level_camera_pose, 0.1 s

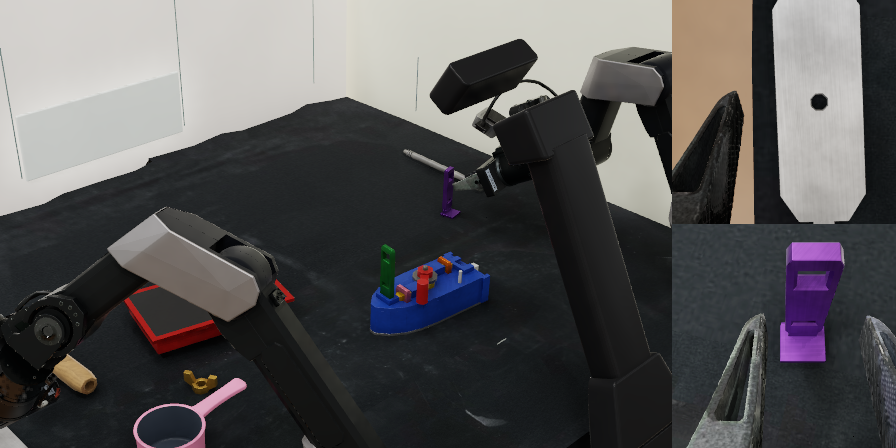R 222 770 1528, -71 50 49, 57 -1 82, 43. L -400 785 925, -41 80 44, 72 0 69, 70. Camera 843, 0 49 87, 100 0 0
R555693632429550549557499582043 L400696481459580544572500569070

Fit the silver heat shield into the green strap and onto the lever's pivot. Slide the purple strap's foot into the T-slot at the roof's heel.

R555693632429550549557499582044 L399700483458580544572500569057
